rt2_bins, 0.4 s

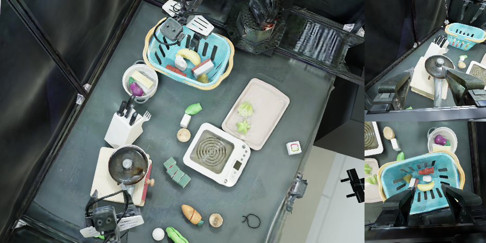R 174 -234 194, 8 34 -94, 98 -20 1, 57. L 165 247 222, 55 -75 -37, -80 -60 3, 62. Camera -47 257 1250, 11 -24 -96, -91 -41 0

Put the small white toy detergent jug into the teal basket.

0 128 128 128 128 128 128 18 128 128 128 128 128 128 0
